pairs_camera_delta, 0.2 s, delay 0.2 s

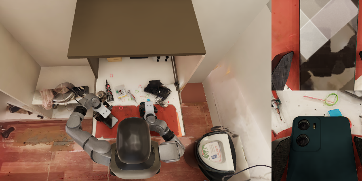R 70 105 1018, -10 -45 89, 99 -12 5, 74. L -187 158 992, 28 63 72, -66 68 -33, 82. Camera 990, 1 -43 -90

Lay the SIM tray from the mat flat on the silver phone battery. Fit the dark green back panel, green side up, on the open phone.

R: position x=+0 y=-2 z=+1 rotation rx=+0.3 ry=+0.3 rz=-0.1 grip=+8 | L: position x=-1 y=+4 z=+5 rotation rx=-0.4 ry=-0.2 rz=+0.1 grip=-21
